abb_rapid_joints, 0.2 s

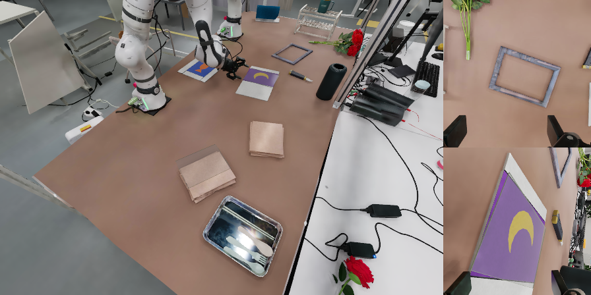R joints 30 28 25 -135 -154 133 68, 375 -35 60, 70 54 -47, 37 30 88, 88. L joints 8 8 -13 -80 2 88 -8, 594 511 484, 1 0 -100, 9 -100 0, 88. Camera 819 -1102 767, -30 51 -80, 87 50 -1
T_ROB_R: MoveAbsJ [30.3,28.2,24.8,-135.3,-153.6,132.5,68.3], vmax, fine, tool0;
T_ROB_R: g_MoveTo 88.1;
T_ROB_L: MoveAbsJ [7.9,8.0,-12.8,-80.0,2.4,87.9,-8.4], vmax, fine, tool0;
T_ROB_L: g_MoveTo 87.8;

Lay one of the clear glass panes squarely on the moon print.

T_ROB_R: MoveAbsJ [29.7,23.8,25.3,-135.7,-149.9,139.0,66.8], vmax, fine, tool0;
T_ROB_R: g_MoveTo 88.4;
T_ROB_L: g_MoveTo 88.4;
